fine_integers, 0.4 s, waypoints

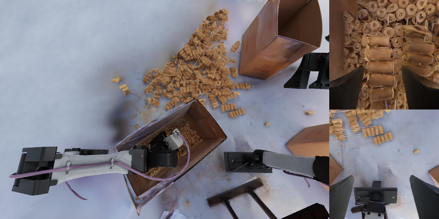R 274 -457 416, 46 2 -89, 0 -100 -2, 87. L 73 13 150, 43 -42 -80, -78 -62 -9, 59. Camera 53 6 830, 28 1 -96, 2 -100 -1
27402,-45720,41606,-30322,91,-7362,8692,7281,1270,15005,25139,-12517,8904,5889

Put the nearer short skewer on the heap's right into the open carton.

32141,-47440,35360,-30509,-6424,-6138,8700,3968,3765,22960,24870,-11855,8469,5890
